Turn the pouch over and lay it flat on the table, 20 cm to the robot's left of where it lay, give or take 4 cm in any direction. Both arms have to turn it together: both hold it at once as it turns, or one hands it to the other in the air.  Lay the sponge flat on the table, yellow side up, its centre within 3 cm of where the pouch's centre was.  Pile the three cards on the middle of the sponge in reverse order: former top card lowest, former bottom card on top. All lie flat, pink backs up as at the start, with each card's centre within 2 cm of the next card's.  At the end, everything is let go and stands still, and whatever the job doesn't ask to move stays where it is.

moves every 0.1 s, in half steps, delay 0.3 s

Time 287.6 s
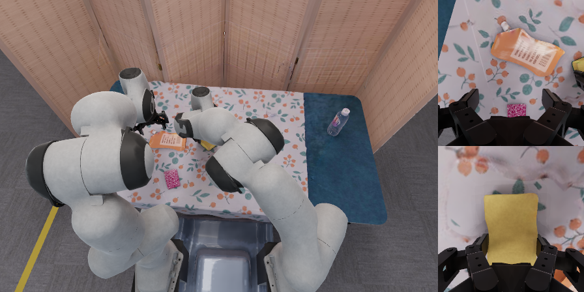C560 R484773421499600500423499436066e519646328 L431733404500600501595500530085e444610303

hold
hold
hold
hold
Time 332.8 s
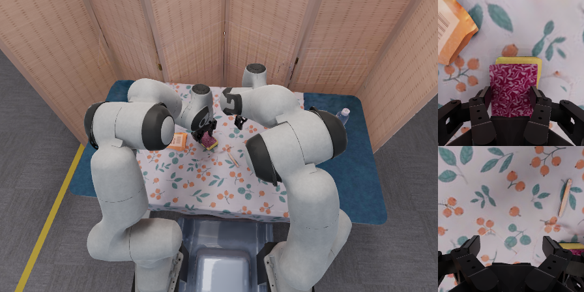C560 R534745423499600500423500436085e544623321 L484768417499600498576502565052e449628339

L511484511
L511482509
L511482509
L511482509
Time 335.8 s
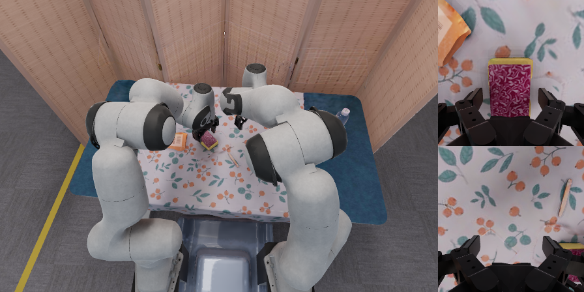C560 R534745423499600500423500436085e544623321 L486766420499600501576500565077e449628339

L498500494
L498500494
L500498494
L500498496
hold
L500494500
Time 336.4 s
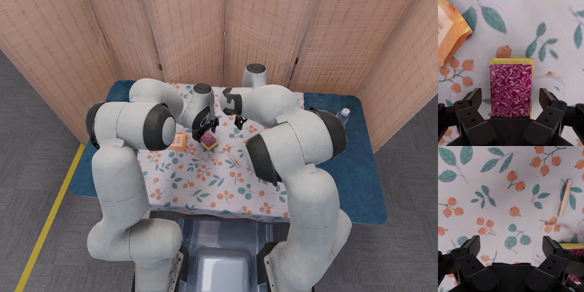C560 R534745423499600500423500436085e544623321 L486767419499600500576500565078e449628339

L500492500
L500476500
L502462500
L502434498
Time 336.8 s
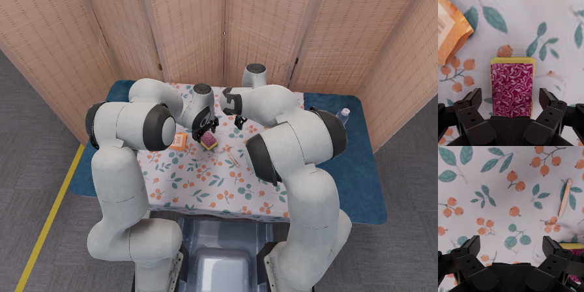C560 R534745423499600500423500436085e544623321 L486766419499600501576500565078e449628338

L502412494
L503398490
L503394488494502498500
L501414486494504498500
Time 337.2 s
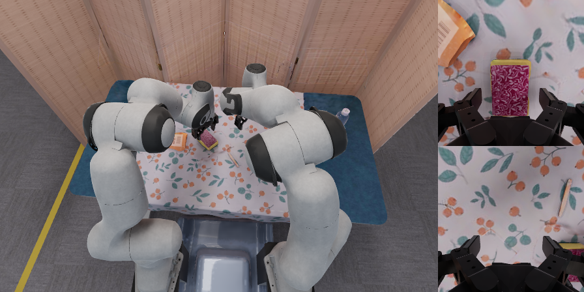C560 R534745423499600500423500436085e544623321 L485761420499600503575499566078e450626335

L499436486494504498500
L499466488494504496500
L501488488492504496500
L501502488492504496500
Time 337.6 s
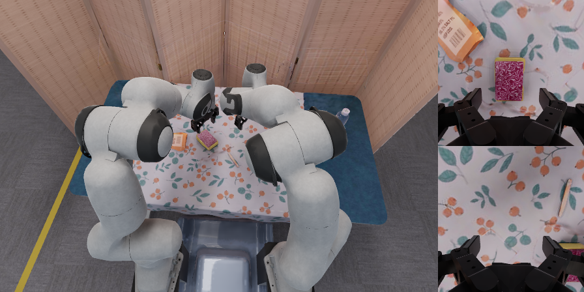C560 R534745423499600500423500436085e544623321 L486747420498600503575499567078e450620327

L501504490492504496500
L504504492494504496500
L504502492494504496500
L504502494494504496500
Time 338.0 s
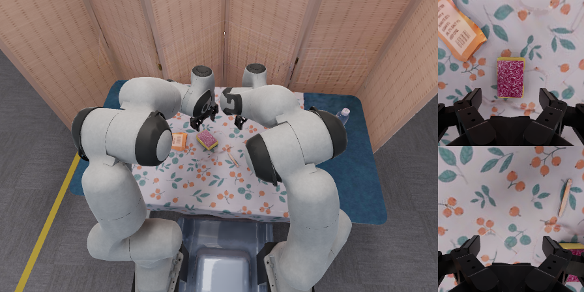C560 R534745423499600500423500436085e544623321 L485743420497600503575500567078e450619325

L504502494494504496500
L504502494494504496500
L504502494494504496500
L504502494494504496500
L504502496494504496500
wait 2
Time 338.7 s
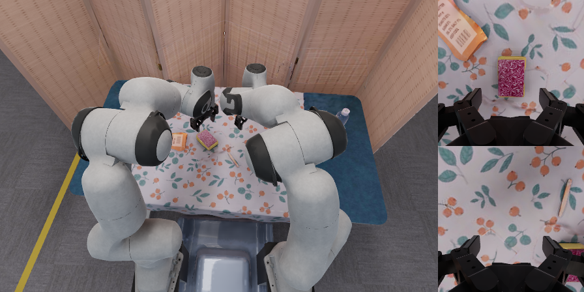C560 R534745423499600500423500436085e544623321 L485744419498600502575500566078e450619325

L502500504
L504500504
L504500504
L502500506
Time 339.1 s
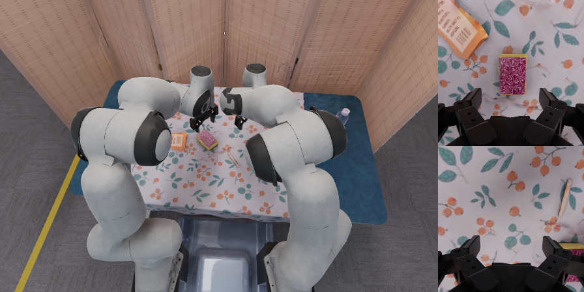C560 R534745423499600500423500436085e544623321 L485744418499600501576501565078e450619325

L502500506
L502500506
L502500506
L502500506
L502500506
L502500506
L502502504
L502504504
L502504502
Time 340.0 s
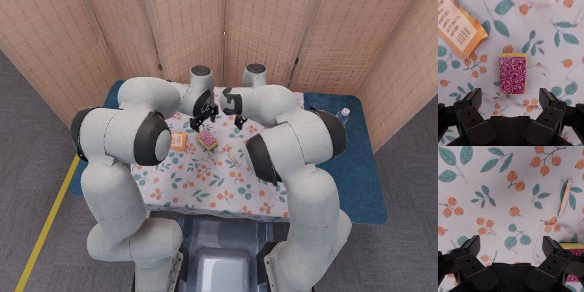C560 R534745423499600500423500436085e544623321 L486744418499600500576501565078e449619325

L502504502
L502504502
L502504502
L500504502
L500504502
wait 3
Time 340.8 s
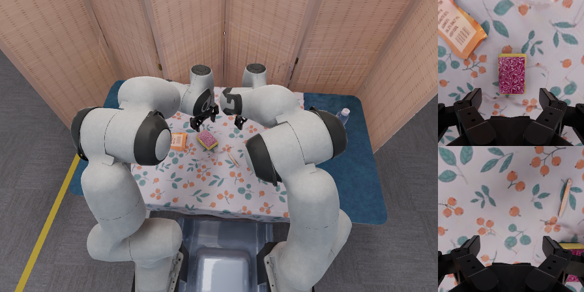C560 R534745423499600500423500436085e544623321 L486744419499600500576501565078e449619325

hold
hold
hold
hold
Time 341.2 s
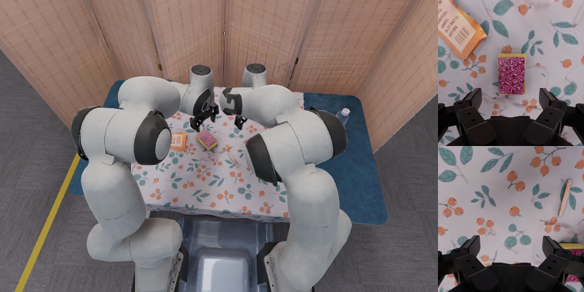C560 R534745423499600500423500436085e544623321 L486744419499600500576501565078e449619326

done
